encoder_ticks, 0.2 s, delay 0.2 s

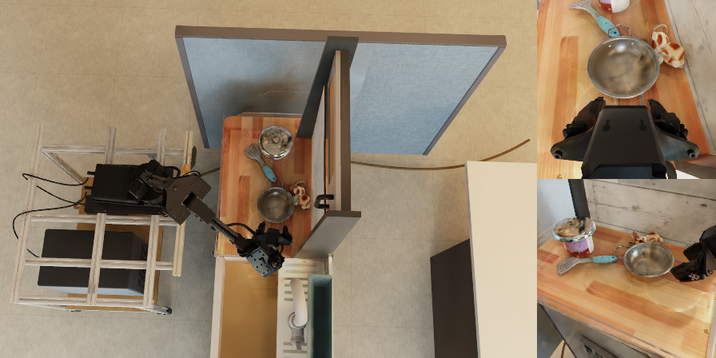R joints -32 31 6 38 80 -136, 326 -83 48, 2 69 -72, 100 -4 -1, 45. Camera 333 -344 1420, -2 28 -96, 100 10 0
1681,2401,2118,2480,2964,500,45

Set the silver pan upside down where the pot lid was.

1700,2418,2130,2483,2934,493,46
